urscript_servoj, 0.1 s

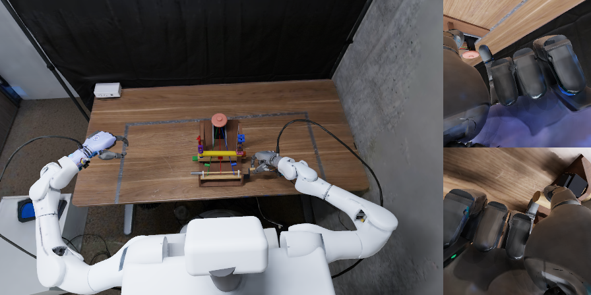R joints -50 -79 -34 -130 0 -26 19, 438 -167 71, -20 25 -95, -98 5 22, 13, tips -56 -155 233, -55 -175 234, -27 -148 136, -6 -149 133, 15 -156 127. L joints 79 63 -34 -88 8 -50 -30, 465 398 273, 18 -38 -91, 96 -14 25, 24, tips -53 155 228, -52 187 228, -23 156 128, -5 159 123, 14 165 116. Camera -113 17 1304, 48 -2 -87, -4 -100 0
servoj([-0.8654, -1.3852, -0.5922, -2.2709, -0.0030, -0.4462, 0.3233]) # right
rq_move(219) # right
set_thumb([-0.056, -0.155, 0.233]) # right
set_index([-0.055, -0.175, 0.234]) # right
set_middle([-0.027, -0.148, 0.136]) # right
set_ring([-0.006, -0.149, 0.133]) # right
set_little([0.015, -0.156, 0.127]) # right
servoj([1.3811, 1.1083, -0.5956, -1.5312, 0.1475, -0.8684, -0.5216]) # left
rq_move(190) # left
set_thumb([-0.053, 0.155, 0.228]) # left
set_index([-0.052, 0.187, 0.228]) # left
set_middle([-0.023, 0.156, 0.128]) # left
set_ring([-0.005, 0.159, 0.123]) # left
set_little([0.014, 0.165, 0.116]) # left

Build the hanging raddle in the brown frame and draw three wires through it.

servoj([-0.9560, -1.3943, -0.5257, -2.2961, -0.0384, -0.4519, 0.2726]) # right
rq_move(255) # right
set_middle([-0.027, -0.148, 0.137]) # right
rq_move(184) # left
set_thumb([-0.053, 0.156, 0.228]) # left
set_ring([-0.004, 0.159, 0.124]) # left
